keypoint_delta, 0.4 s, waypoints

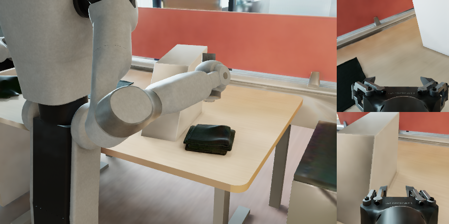R 120 425 1177, 4 50 86, 100 4 -7, 42. L -365 421 1459, 69 53 50, 47 20 -86, 102. Camera 594, 0 38 93, 100 1 0

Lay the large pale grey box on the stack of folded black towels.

R514513530518488503435485513 L557509501495509477535484487
